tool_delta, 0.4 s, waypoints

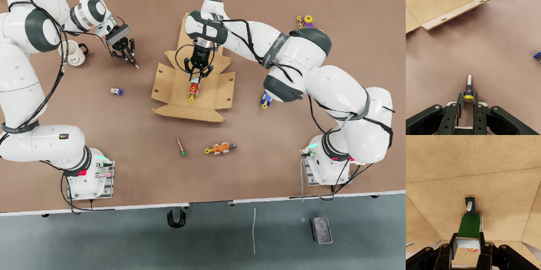R -53 1079 622, -24 81 -53, 95 11 -28, 38. L -379 1119 764, 38 83 -41, -74 0 -67, 19. Camera 1139, -1 95 31, 100 1 0

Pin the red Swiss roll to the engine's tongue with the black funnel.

R502501501499503499511 L537498465500496503481
